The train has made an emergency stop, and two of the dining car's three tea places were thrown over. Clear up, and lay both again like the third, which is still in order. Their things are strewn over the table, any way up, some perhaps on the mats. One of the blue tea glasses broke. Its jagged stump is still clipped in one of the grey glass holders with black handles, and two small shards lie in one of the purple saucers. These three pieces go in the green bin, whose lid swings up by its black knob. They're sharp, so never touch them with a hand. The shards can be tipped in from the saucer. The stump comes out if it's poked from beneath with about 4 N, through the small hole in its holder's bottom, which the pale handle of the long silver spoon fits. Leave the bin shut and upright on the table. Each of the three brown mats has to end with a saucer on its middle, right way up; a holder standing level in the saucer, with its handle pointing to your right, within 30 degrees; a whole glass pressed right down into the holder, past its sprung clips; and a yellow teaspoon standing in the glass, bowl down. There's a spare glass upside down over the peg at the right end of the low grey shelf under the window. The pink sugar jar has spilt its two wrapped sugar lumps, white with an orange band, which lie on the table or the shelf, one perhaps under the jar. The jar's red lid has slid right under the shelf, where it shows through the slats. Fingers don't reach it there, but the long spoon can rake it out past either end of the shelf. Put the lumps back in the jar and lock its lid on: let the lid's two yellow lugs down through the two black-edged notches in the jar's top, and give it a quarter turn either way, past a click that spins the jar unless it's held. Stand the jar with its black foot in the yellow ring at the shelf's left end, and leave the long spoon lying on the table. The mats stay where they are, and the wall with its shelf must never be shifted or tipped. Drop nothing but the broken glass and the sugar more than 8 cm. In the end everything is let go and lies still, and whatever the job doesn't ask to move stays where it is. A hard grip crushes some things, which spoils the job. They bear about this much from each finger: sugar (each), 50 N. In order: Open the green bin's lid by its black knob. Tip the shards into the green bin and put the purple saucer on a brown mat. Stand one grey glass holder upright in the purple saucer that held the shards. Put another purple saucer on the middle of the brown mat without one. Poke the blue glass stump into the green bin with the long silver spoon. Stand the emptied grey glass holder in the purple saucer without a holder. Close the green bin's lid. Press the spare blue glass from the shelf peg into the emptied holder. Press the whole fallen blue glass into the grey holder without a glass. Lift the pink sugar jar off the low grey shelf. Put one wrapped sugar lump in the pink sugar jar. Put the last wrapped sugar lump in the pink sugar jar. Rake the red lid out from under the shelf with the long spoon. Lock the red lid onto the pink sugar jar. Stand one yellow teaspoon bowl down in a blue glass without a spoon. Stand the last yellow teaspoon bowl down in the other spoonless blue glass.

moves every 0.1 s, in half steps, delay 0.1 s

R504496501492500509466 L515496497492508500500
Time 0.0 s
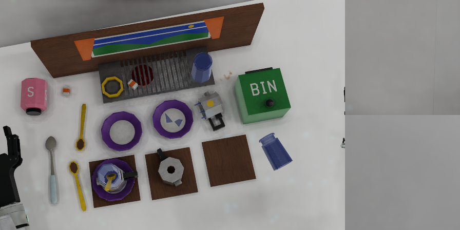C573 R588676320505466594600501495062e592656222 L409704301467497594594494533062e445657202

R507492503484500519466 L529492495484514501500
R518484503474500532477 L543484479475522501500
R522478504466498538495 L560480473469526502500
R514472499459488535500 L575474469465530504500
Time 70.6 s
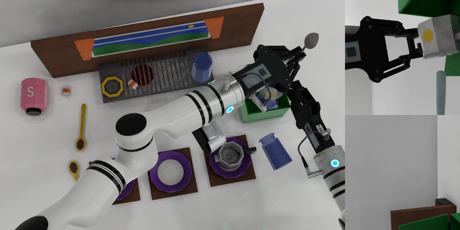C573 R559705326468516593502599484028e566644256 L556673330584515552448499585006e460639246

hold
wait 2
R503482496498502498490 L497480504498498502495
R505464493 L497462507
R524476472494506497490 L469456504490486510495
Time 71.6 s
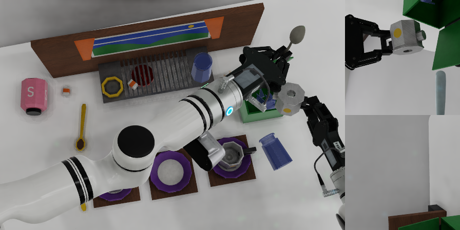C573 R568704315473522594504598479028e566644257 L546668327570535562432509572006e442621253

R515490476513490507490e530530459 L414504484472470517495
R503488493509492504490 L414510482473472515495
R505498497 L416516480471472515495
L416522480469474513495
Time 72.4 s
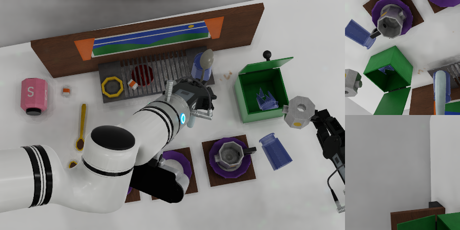C573 R571703310468516593502599484028e571649250 L510679316533576556407515535006e440585257

R496502497 L424526480472480509495
L426528480470480509495
L429528479470482509495e487504495
L429532479472480507495e470528496
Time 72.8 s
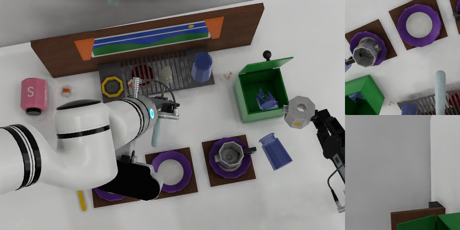C573 R571704310468516593502599484028e570650250 L493686311520589541403513520006e442577255

L416544472470478509495
L414548470472482509495
L424546470472484507495
L422548469474486509495
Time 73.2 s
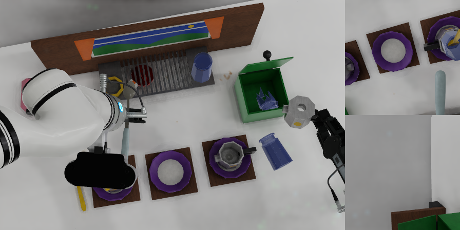C573 R571703310468516593502599484028e570650249 L476694306510597524401508506006e436583255

L424548472476486508495
L424552470479488506495e480556498
L424554470480488507495e482560497
L423558467482490507495
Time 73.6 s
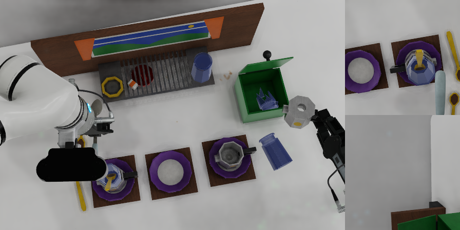C573 R571703310468516593502599484028e570650249 L460703300503600509400503497006e433592255

L424556470485492505495
L428558470491496502495
L428562470
L433564475
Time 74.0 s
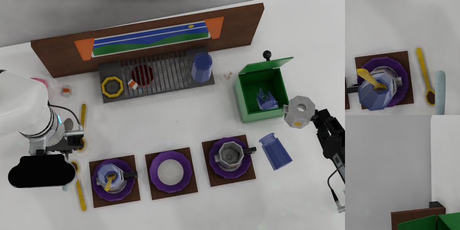C573 R571703310468516593502599484028e570650249 L444715294499600501400499494006e430602253

L439564478
L464554485e488550479
L481544490e497546485
L495526493
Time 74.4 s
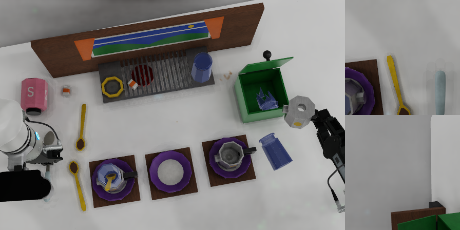C573 R571703310468516593502599484028e570650249 L434726291499600501400499493006e426610249

L499510496
L504500503
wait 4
L504512503502500500495
L504524503506500503495
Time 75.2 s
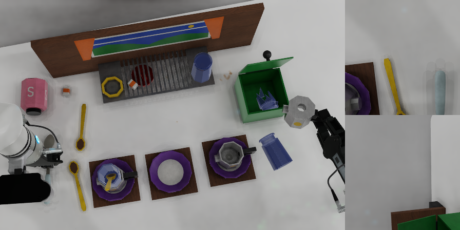C573 R571703310468516593502599484028e570650249 L433728291499600501400499493006e426613248

L502528500
L501524496
L500514500500500500514
L500506500500500500511
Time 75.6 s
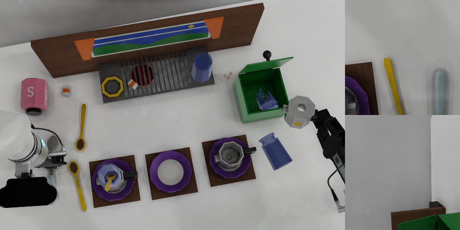C573 R571703310468516593502599484028e570650249 L434732291498600503400498493007e427615248

L500500500500500500508
hold
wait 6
L500488498
L500476498
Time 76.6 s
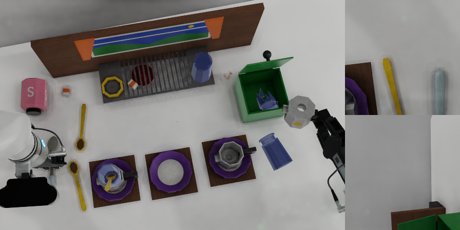C573 R571703310468516593502599484028e570650249 L434732290498600503400498493015e427615248

L493462503
L491456504
L491460504
L491468502
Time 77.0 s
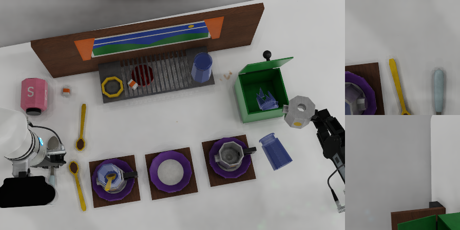C573 R571703310468516593502599484028e570650249 L435726290499600503400499493015e425610248

L494482501
L493492503
L494496501
L494496501
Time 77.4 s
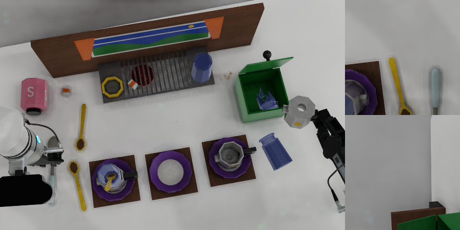C573 R571703310468516593502599484028e570650249 L434723290498600503400499493015e424608248

L494496501
L496498501
L496498501
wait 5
Le514480515
Le531460528
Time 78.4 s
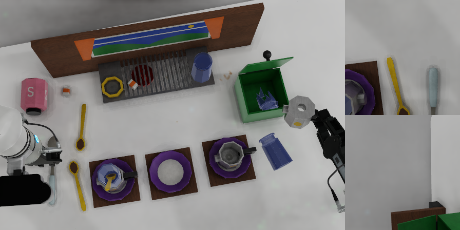C573 R571703310468516593502599484028e570650249 L433723290498600502400498493015e424607248

L504496511e542454534
L506494513e552458536
L506492523e564460538
L503488537510502502500e563466534
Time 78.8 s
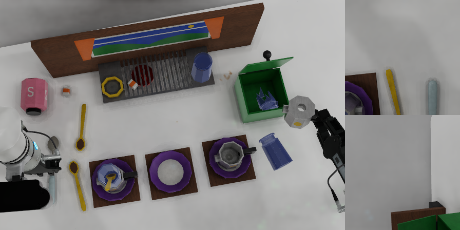C573 R571703310468516593502599484028e570650249 L434724286499600498400499491015e430601253

L491488539509504504500
L486486542511504504500
L480486539511506506500e532478516
L481486537511504506500e534478516
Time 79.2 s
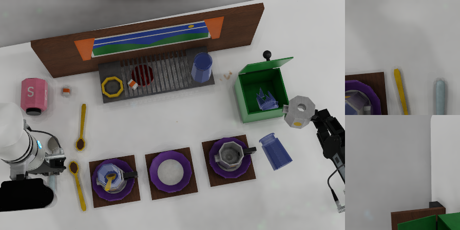C573 R571703310468516593502599484028e570650249 L436725286501600498400501491015e434599255

L484484544513504507500
L482484543513506508500
L474484540511504508500
L486488530507502503500
